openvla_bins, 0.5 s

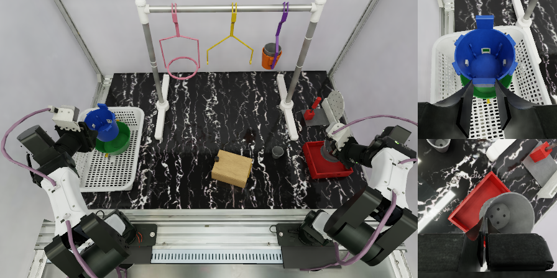R 425 49 799, -36 -17 92, 64 -76 11, 3. L -400 -24 775, 13 -62 77, 99 12 -7, 30. Camera 850, -2 -51 -86

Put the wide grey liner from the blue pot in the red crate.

127 128 128 128 128 128 0 127 135 138 128 127 128 0
